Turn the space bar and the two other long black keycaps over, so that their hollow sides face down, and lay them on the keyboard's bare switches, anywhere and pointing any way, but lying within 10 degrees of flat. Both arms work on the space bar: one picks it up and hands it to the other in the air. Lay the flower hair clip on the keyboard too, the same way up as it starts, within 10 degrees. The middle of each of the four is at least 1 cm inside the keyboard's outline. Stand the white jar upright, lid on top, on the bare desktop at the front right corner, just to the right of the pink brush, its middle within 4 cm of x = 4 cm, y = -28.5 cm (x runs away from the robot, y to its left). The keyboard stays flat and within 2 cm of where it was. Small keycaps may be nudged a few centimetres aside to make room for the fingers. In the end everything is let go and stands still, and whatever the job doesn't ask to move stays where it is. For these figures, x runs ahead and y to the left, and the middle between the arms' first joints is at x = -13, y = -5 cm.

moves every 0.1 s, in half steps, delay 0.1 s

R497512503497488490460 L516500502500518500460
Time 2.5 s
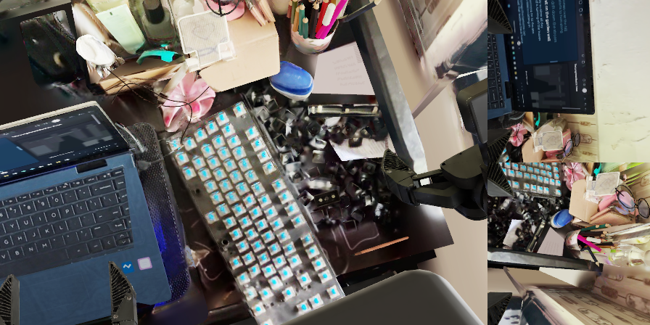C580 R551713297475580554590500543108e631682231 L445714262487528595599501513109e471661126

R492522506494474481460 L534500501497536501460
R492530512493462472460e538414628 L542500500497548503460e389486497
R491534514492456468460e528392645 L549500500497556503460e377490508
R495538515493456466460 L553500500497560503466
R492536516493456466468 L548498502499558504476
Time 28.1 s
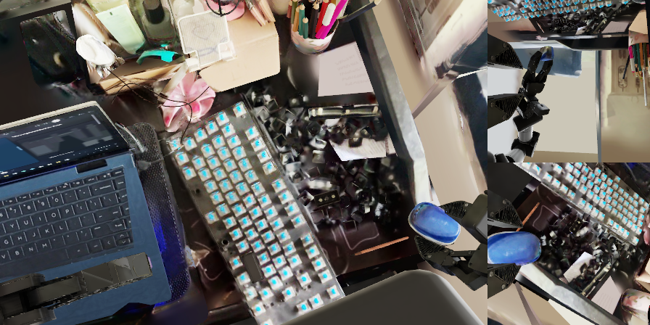C580 R561749272457584533561500579043e647632242 L470713257595504530504400501033e391647188

R508514494 L497508497e501512496
L501504498e503508492
L499504497
L499504497
hold
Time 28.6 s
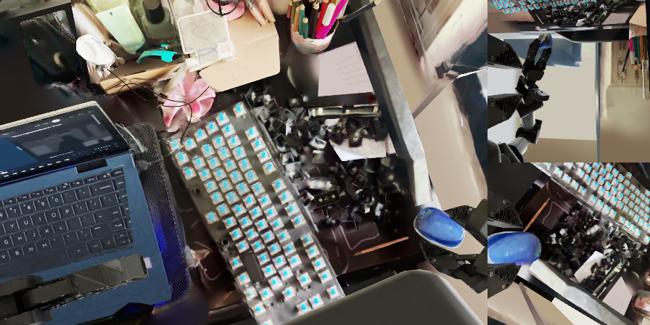C580 R563753271458585532561500579043e646634245 L469713257595500530500400500033e391649189

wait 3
R503518503500492500490
R504536506500484500490
R506542506503490499490
R502540505
R501526496
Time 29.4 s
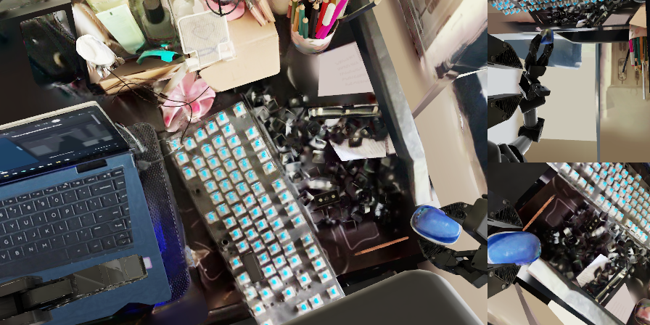C580 R563759272456584530555500583043e645637249 L469714257595500530500400500033e391649189

R502510494
R503502497
hold
hold
R501502498498500499540
R501502498498500499540
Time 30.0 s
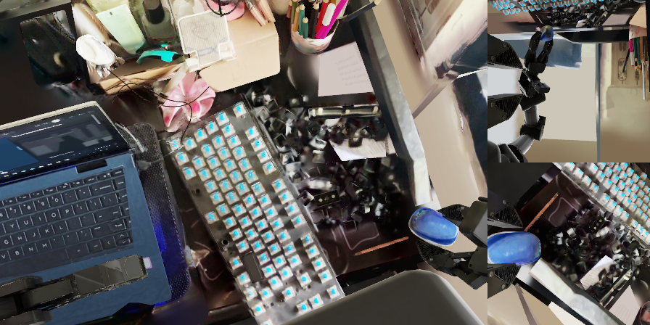C580 R563761272456585529555500583045e645639251 L469714257595500530500400500033e391649189

R502500501500500500538
R499500502500500500520
R501500503500500500507
hold
hold
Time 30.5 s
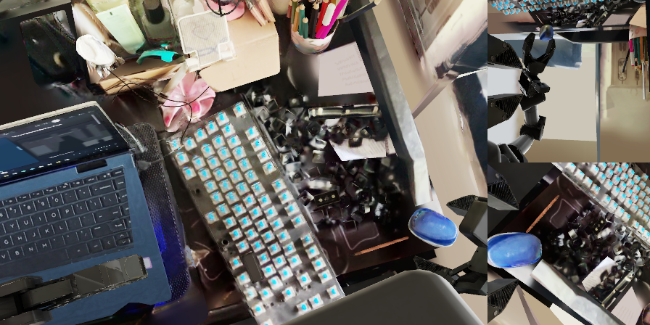C580 R563762271456585529555501583085e645639250 L469714257595500530500400500033e391649189

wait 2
R504468495
R504438489
R475418504
R448412522503500499500
R411428541502488494500
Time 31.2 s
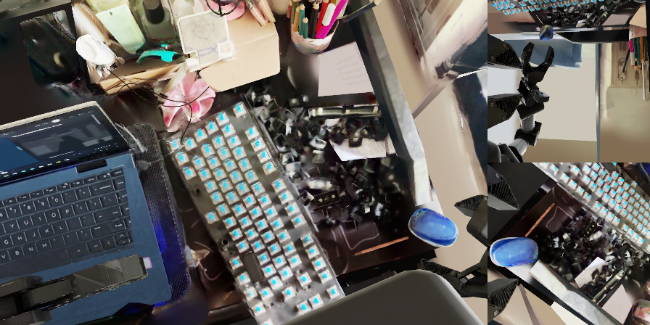C580 R562750271457586528556501583085e645634246 L469714257595500530500400500033e391649189

R396452550498476487500
R376468563500464483500
R373480568499458478500
R374488568500458477500
R374488568500458477500e332548649
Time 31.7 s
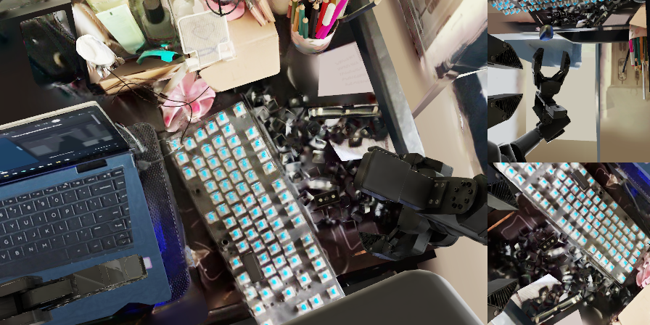C580 R537743281469594513534499594085e629647277 L469714257595500530500400500033e391649189

R379492562498458476500e320532615
R376494556495460477500
R388500554499454478500
R394500556504450482500
R415504544507446487500
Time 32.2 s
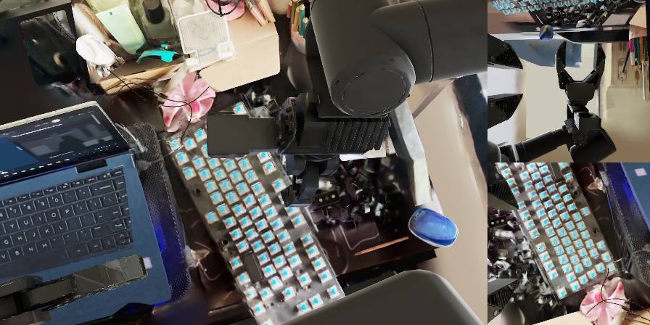C580 R509743295488599501493498600085e586650303 L469714257595500530500400500033e391649189

R428506536510444495500e417438513
R445512531511442498500e438426508
R456512535514442496500
R460514535512444496500
R458514534512444496500
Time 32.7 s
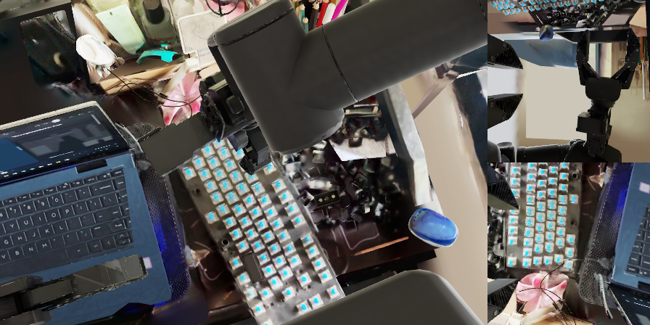C580 R490746304489599503445491583085e565638305 L469714257595500530500400500033e391649189

R457514538512446496500
R455516537511446498500
R460526543509464499500e474520495
R465534547505484498500e477544494
R480528521
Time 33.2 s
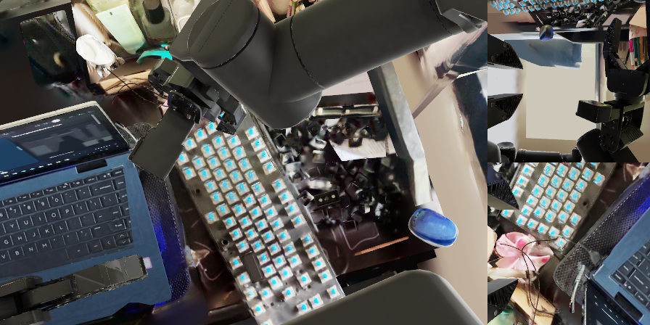C580 R478750315488599508415486552085e556634304 L469714257595500530500400500033e391649189

R493512502
R499504496
hold
hold
hold
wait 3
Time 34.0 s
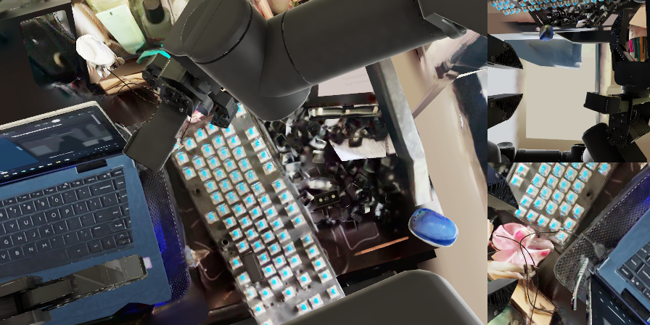C580 R476752316488599507415486551085e554639304 L469714257595500530500400500033e391649189

hold
R497518501
R497538503
R499548502
R501548503e500550494
R499538502e506546496
R499530496
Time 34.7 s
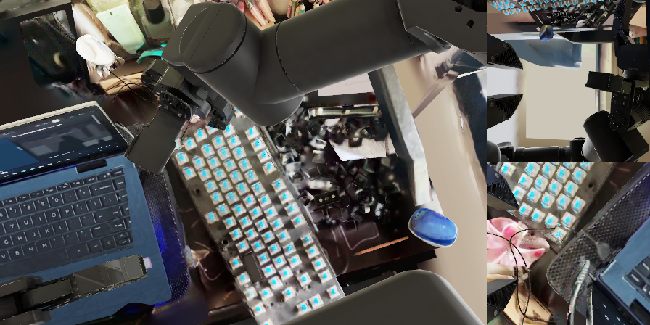C580 R475761317488599508414486550085e552645303 L469714257595500530500400500033e391649189

R500514500
hold
hold
hold
hold
R500500500500498500460
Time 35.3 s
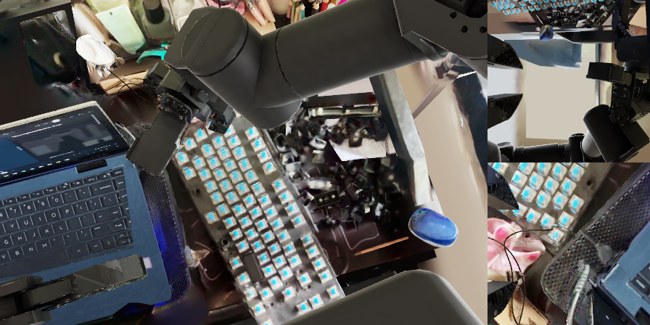C580 R475763317488599507415486551085e553649302 L469714257595500530500400500033e391649189

R500500500500498500460
R502500501500500500460
R502500501500500500460
R502500501500500500460
R503500503500502500460
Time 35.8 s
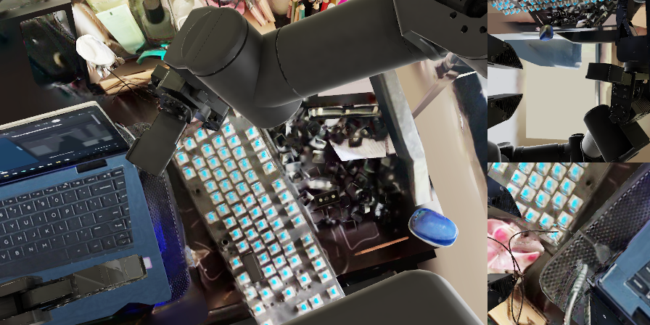C580 R475763317488599507414486550066e553648302 L469714257595500530500400500033e391649189

R496484501
R489468496
R489454494
R496450492
R520466479500518500490e532502507
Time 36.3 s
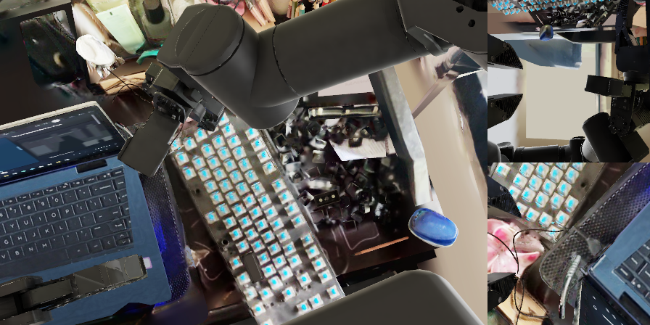C580 R474758315488599507415486551066e553646303 L469714257595500530500400500033e391649189

R540482465500536500490e537524504
R548500441497542501490
R551504433497540501490
R546510429497536501490
R543514430497532501490
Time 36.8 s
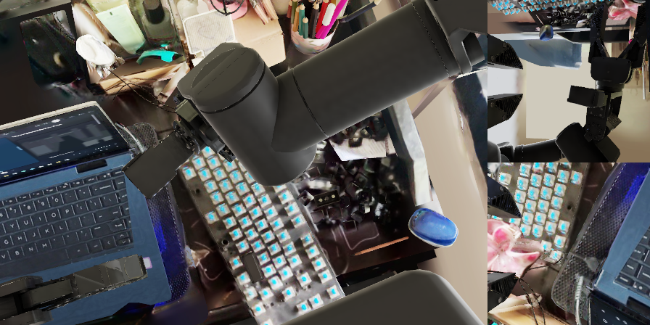C580 R485755306491599512436485575066e560652303 L469714257595500530500400500033e391649189

R523510453496516501490
R505504479
hold
hold
hold
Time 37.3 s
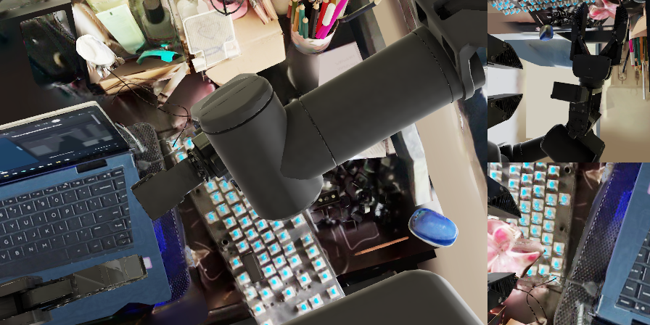C580 R489756299492599512444486582066e562660301 L469714257595500530500400500033e391649189

hold
hold
hold
R501514498
R501530498
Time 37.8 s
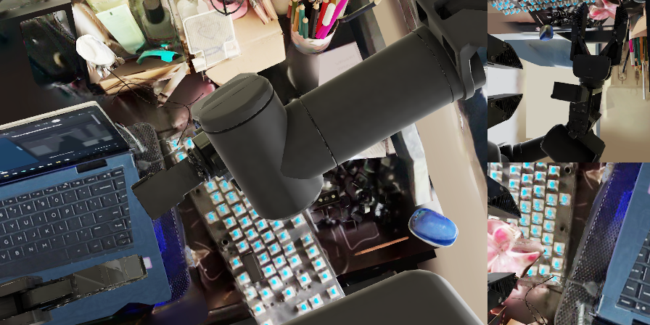C580 R489756299492599511444486582066e562660301 L469714257595500530500400500033e391649189

R503526499
R501512496
hold
hold
hold
